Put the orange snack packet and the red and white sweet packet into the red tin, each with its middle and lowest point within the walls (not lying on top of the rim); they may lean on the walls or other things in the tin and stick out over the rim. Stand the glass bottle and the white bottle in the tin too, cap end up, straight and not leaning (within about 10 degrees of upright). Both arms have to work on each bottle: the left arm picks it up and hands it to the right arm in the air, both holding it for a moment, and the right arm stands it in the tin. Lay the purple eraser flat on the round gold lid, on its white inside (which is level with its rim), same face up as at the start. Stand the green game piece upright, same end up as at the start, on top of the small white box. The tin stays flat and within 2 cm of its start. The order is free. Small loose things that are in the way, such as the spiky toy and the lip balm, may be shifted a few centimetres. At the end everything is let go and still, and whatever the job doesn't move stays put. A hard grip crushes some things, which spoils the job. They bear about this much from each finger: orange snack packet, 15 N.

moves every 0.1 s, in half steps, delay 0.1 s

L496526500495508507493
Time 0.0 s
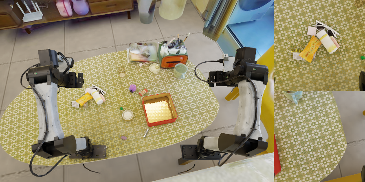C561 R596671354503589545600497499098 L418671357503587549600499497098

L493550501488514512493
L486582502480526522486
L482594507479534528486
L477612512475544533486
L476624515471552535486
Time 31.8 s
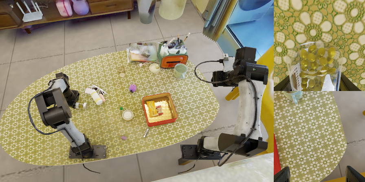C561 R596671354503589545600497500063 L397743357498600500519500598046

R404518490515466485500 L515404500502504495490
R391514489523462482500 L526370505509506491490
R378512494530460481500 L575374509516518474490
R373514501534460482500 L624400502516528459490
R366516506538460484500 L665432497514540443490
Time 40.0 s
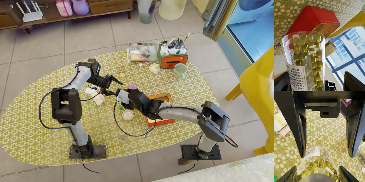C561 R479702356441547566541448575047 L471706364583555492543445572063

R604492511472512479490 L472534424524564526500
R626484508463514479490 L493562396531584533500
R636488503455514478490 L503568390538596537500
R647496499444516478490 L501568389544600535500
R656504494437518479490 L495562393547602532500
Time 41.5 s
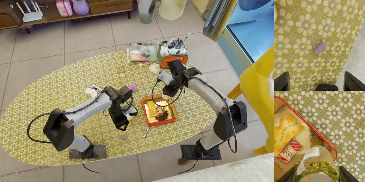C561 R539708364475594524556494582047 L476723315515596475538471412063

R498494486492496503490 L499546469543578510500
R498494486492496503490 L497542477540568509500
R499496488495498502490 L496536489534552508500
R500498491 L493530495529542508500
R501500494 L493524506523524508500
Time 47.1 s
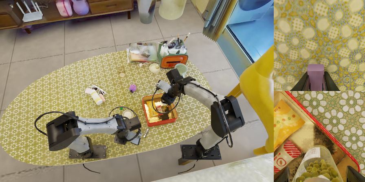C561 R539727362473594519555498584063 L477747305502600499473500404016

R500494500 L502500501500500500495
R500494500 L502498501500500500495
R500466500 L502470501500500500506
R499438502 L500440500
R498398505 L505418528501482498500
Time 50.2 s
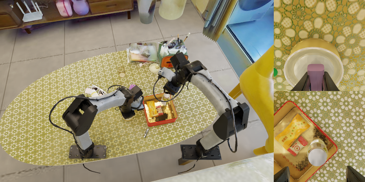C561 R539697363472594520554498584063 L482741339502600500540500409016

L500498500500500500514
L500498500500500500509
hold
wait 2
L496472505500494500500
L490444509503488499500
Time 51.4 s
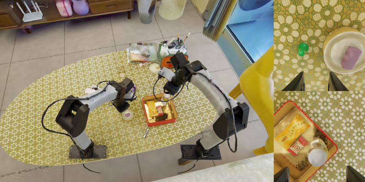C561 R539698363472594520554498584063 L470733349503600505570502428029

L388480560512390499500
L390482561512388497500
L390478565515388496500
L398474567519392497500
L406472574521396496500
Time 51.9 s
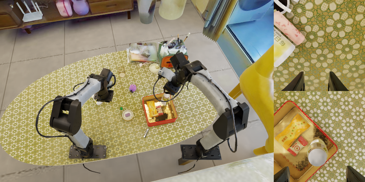C561 R539698363472594520554498584063 L445731360497600509600504494029

L420474572521408498500
L428482564516418498500
L446486548513436499500
L458488540513450499500
L477488527511470500500
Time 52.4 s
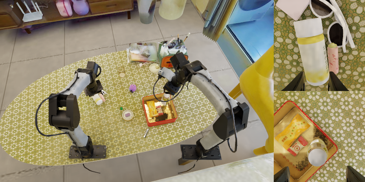C561 R539698363472594520554498584063 L429729370491599514588501547029

L488488521508484501500
L495490517505492502500
L497490516505496502500
L496490514505498504500
L496490514505498504500
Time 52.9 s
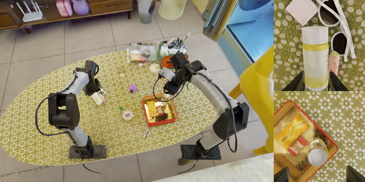C561 R539698363472594520554498584063 L428728372490598515583500556029

L497492512
L499496506
hold
hold
hold
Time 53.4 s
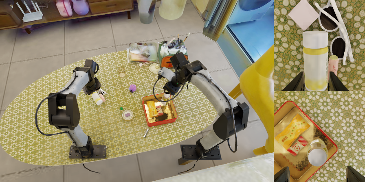C561 R539698363472594520554498584063 L427727373488598517582500557029

hold
L498520504501500498525
L495540507501500498525
L493556506498500499512
L492566499
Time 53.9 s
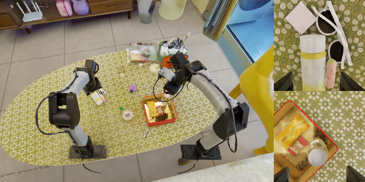C561 R539698363472594520554498584063 L427730375488598518582499557053

L489560500
L488552501
L490542502
L491540500
L493534497
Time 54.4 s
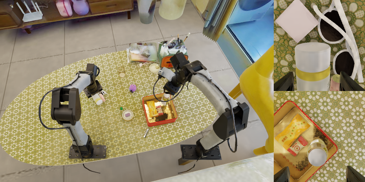C561 R539698363472594520554498584063 L425740376488598517582500558053

L493532495
L494524493
L498518490
L497514488
L498512486
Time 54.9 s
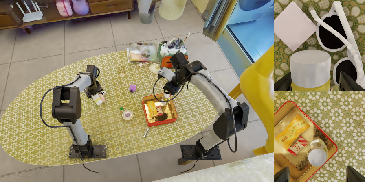C561 R539698363472594520554498584063 L425742377488598519582499558053

L498512484
L497512483
L498510486
L499506493
hold
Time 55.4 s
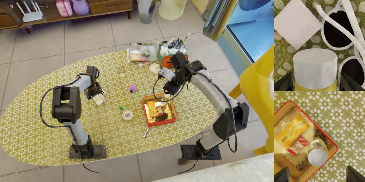C561 R539698363472594520554498584063 L424744375488598517582500557053

hold
hold
hold
hold
hold
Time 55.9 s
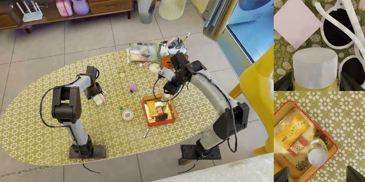C561 R539698363472594520554498584063 L425744375489598517583500556053

R500500500500500500494 L500500500502498501493
R500500500500500500494 L500500500502498501493
L500498500502498501486
L499496502502498501486
L501496503502500501486
L501496503502500501486
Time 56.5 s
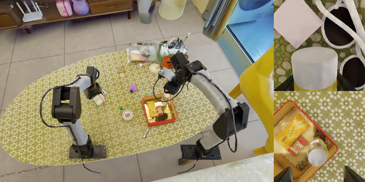C561 R539698363472594520554498584058 L425744375489598517583500556041

L501496503502500501493
L499496502502500501493
R479502497492508514500 L499468502502500501493
R458504497484518530500 L499442502
R427508496472528549500 L510404498503508499490
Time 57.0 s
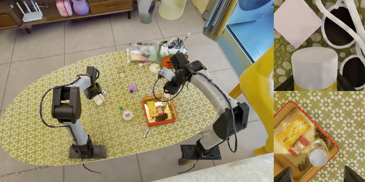C561 R538698363470594519555501583058 L425744375489598516583500556041

R406510495462536562500 L520374500506516496490
R385518493444540572500 L552382486510548493490
R371518489430540579500 L584410469509578489490
R365512488422536577500 L610444455509600489490
R368504487419530574500 L618466451509610489490
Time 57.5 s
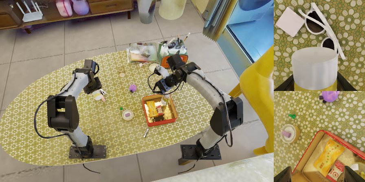C561 R523702362441581505565544563058 L431725375495597526592494538041

R379496488426520563500 L615476452513612490490
R393492485432512555500 L615472463520614489490
R416488487444506543500 L617466469530614487490
R434490486452502534500 L619462474535614485490
R457492488468500523500 L621460475540614485490
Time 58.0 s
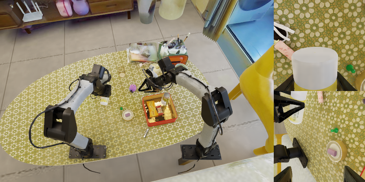C561 R504705361418555485550582528058 L453721366519594528595489472041

R474492490482500516500 L622458477542614484490
R486494492491498509500 L617460477544608484490
R491498491495498507500 L613460478545602483490
R493502490496498505500 L598462480542590484490
R493504490 L588462484540580483490
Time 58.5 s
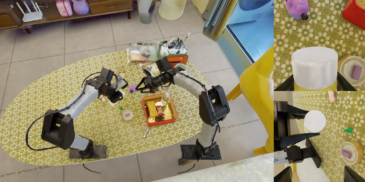C561 R500704361414547481544588519058 L473717360543587525559495420041

R495506491 L571464488535564485490
R497504492 L561466490531552485490
R497500497 L545472492522536486490
L533474495515524487490
L523476497511516490490
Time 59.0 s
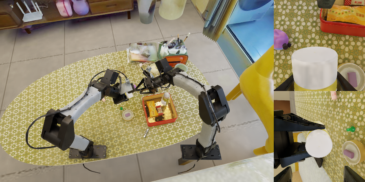C561 R500705360413546480543589518058 L483715358554581522531505405041

L521476498509514489490
L521478498507512490490
L521478498507510490490
L516480498506508492490
L513482501505506493490
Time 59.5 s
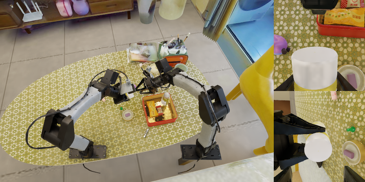C561 R500705360413546480543589518058 L484714358556580522528506404041

L508488501504504495490
L504494502
L501496503
hold
hold
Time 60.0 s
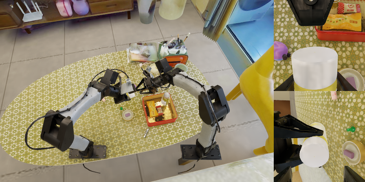C561 R500705360413546480543589518058 L486712357559578522525508404041

hold
R485508495501500498500
R467514490502498496500
R455518489
R452524494
R459528504502504496500
R464532508502506495500
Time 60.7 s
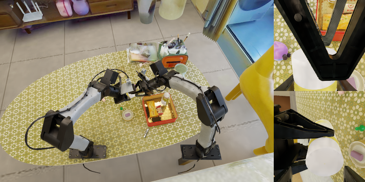C561 R493705355414546477542589520058 L486712357559578522525508404041

R469530510502506495500
R469526510503506497500
R475524511503506497500
R477522512503506497500
R485518513502506496500
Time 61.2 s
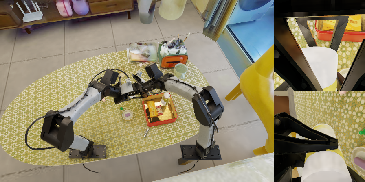C561 R487708354415547477543588520058 L486712357559578522525508404041

R491516516502506496500
R495514515
R496514514
R496514514
R496514514
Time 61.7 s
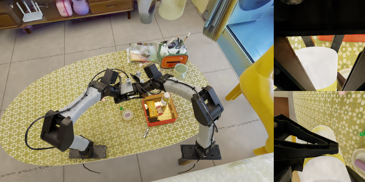C561 R486709354414547478543588520058 L486712358559578522525508404041

R497512512
R499506508
R498500505
R498496504
R499496502
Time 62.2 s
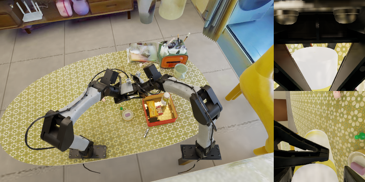C561 R486711355415548480545587519058 L486712358559578522525508404041

R499496502
hold
hold
hold
hold
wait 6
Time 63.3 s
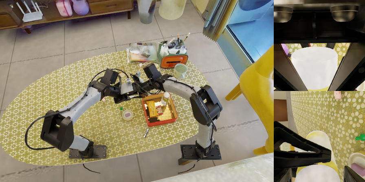C561 R486710356415548480545587520058 L486712358559578522526508404040

R501500498500498500493
R501500498500498500493
R499500497500498500486
R502502496500498500486
R502502496500500500486
R502500496499500502486
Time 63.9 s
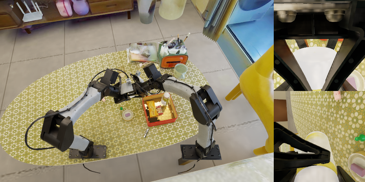C561 R486711356415548480545587520041 L485712358559578522526508404040

R502500496499500502493
R500500496499500502493
R500500496499498502493
hold
hold
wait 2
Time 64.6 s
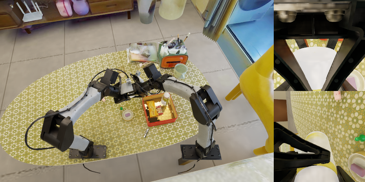C561 R486711356415548480545587520041 L485712358559578522526508404040

hold
hold
hold
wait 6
L502500501500500500519
L502500501500500500519
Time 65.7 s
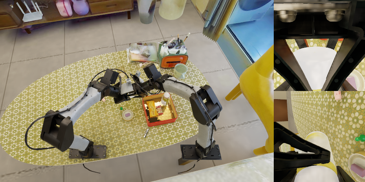C561 R486711356414548479544588520041 L485712357558578522526508404045

L502500501500500500513
R499500506
R500500509503504497490
R500500509503504497490
R500500509503504497490 L484478493
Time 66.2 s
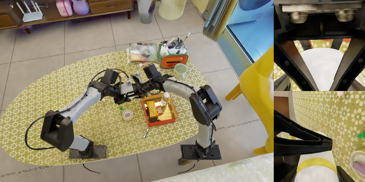C561 R486711355414547477543588520041 L486712358559578522526508404058

R500500509503504497490 L464456486
R523500502504510486490 L442432472498502504500
R548498495504514476490 L423418462499504508500
R582496482506520461490 L435492458494526539500
R604490472510522452490 L451578457488546567500
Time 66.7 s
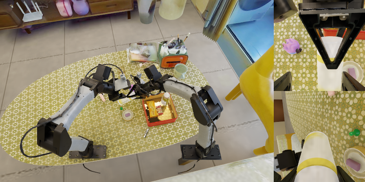C561 R489712354418553481551584518041 L478699358558577527526513404058

R632492469512522438490 L465648460482560586500
R650502468513522425490 L463672464480566594500
R667514463509520414490 L459640473487562584500
R676518458508516407490 L459606484494558572500
R675512459508510407490 L462572492497548556500
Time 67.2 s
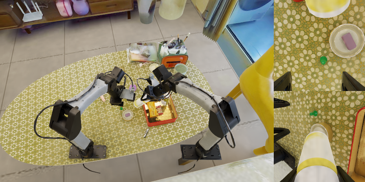C561 R514709346447585496583553516041 L476724353522598503482507402058

R667504463508506412490 L466556494497538547500
R650498468506500422490 L469536491496526533500
R636494470505498430490 L473522488494516524500
R609492476504496443490 L474512484495508517500
R590488481505496454490 L477510483494504515500
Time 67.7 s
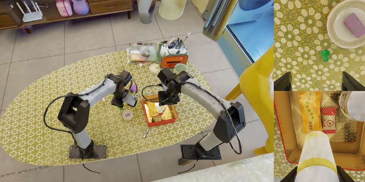C561 R535709342485599499597515517041 L475730354508600503467505406058

R561484485505498469490 L478512481492504514500
R541484492504500480490 L478512480492504514500
R528484495503500488490 L482512481491504511500
R521486496503502493490 L487510485492502508500
R517486497502502495490 L491506490496500505500
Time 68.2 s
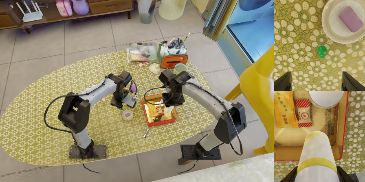C561 R543709340499600499598501518041 L473731353504600501465502406058

R515486496502502495490 L496504494
R512488497 L497502497
R508490497 L499502497
R505496498
L499502497
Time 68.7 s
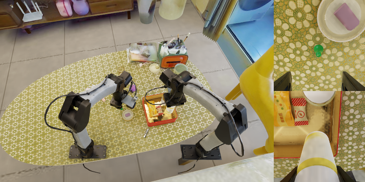C561 R544707340501600501598498518041 L472731352502600500465501406058

hold
hold
hold
hold
hold
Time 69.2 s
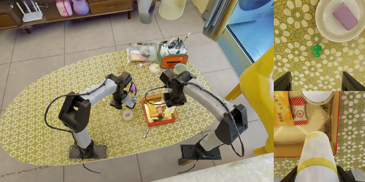C561 R545707339502600501598498518040 L472731352502600499465500406058

hold
R498520499 L502516501500500500493
R500538500 L502532501500500500493
R500554500 L501544503500500500486
R500560500 L503548508501500498486
R494556504 L506546511501500498486
R493554506 L507540514503500497488
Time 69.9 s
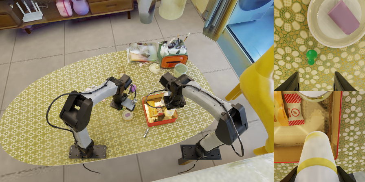C561 R546714338503600499598497518040 L471737350501600497465498406038

R492548508 L509534515503500497493
R495546507 L508532512
R495542507 L506528511
R496540505 L505524509
R496536505 L505516509
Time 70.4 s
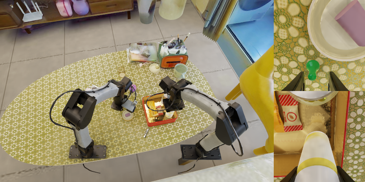C561 R545721338502600500598498518040 L471743351501600498465498406029

R497534503 L505510509
R497528501 L503508508
R498524499 L502508505
R500520500 L502508505
R501520498 L501506503
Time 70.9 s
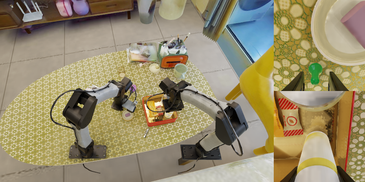C561 R545724339501600502598499518040 L472744352502600499465500406029

R502518496
R501512498
R500506500
hold
hold
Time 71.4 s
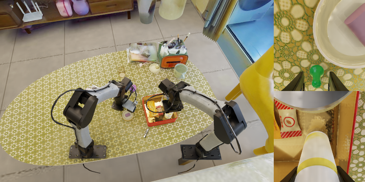C561 R545726339502600501598498518040 L472745352502600499465500406029

hold
hold
R501500498501498498520 L500500500500500500495
R501500498501498498520 L500500500500500500495
R501500498501500498514 L500500500500500500494
L500500500500500500494
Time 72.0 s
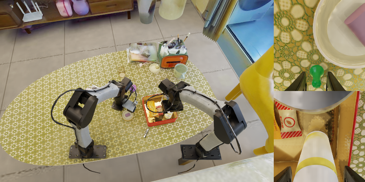C561 R545726339502600501598498518059 L472745352502600499465500406024

L500500500500500500494
L500500500500500500494
L500500500500500500494
L500500500500500500494
L500500500500500500495
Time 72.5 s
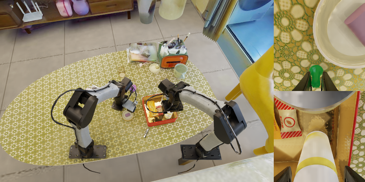C561 R545726339502600501598498518059 L472745352502600499465500406013

L500500500500500500495
L500500500500500500495
L500500500500500500495
R500472500 L500472500500500500507
R500444500 L500444500
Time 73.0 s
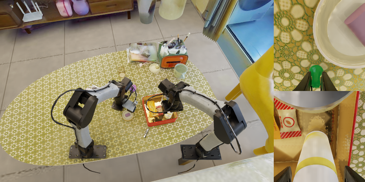C561 R545726339502600501598497518059 L472745352502600499465500406013

R505406502 L480420511500486500500
R509376509505502504500 L465400526503474497500
R549368513512504507500 L421420546503448497500
R586372514517506510500 L386450559501426498500
R617380517521508507500 L366476565498412499500
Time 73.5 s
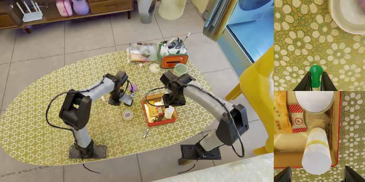C561 R547709342500600506599500515059 L465735357502600499480500402013

R619386522524504504500 L367484568500408500500
R607394525528500501500 L373488575501408498500
R601402525528498497500 L375492576500408500500
R585414520526496496500 L378494573500410500500
R573422519525496493500 L384494569500412500500
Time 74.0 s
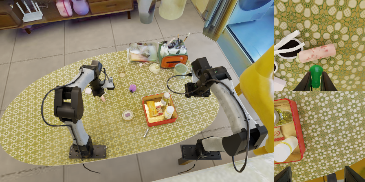C561 R570689347498598521600501504059 L436734372502600500539499408013

R554436515520494494500 L400492558500424500500
R543446512518494495500 L412492551500432500500
R525460509512494497500 L434498534500448500500
R513472506510494498500 L451506526500458500500
R503478503509494500500 L472518514498472499500
